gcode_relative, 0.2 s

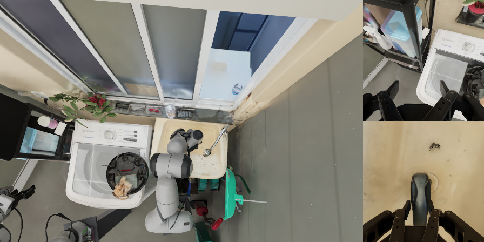R 437 -620 -134, 0 0 -100, 99 -13 0, 44. L 350 384 385, 46 0 -89, -1 -100 -1, 88. Camera 261 -467 1496, 22 -5 -97, -23 -97 0

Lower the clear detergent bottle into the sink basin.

T1 G91 G1 X0.1 Y0.2 Z36.8 A0.0 B0.0 C0.0 S44.1
T2 G91 G1 X0.0 Y0.0 Z0.0 A0.0 B0.0 C0.0 S88.4
